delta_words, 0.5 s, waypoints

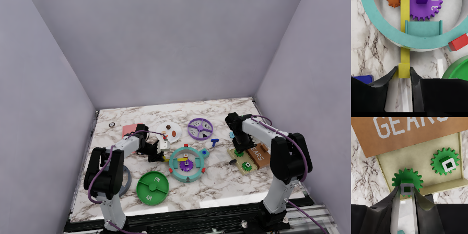R 330 813 456, 46 89 4, 11 -1 -99, 18. L -83 834 426, 77 64 2, 3 0 -100, 16. Camera 882, -2 76 65, 100 2 0

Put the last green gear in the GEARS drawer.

R right 3 up 2 tipaway 1 tipright 1 close 13 L right 3 down 1 ccw 1 tipleft 1 close 14
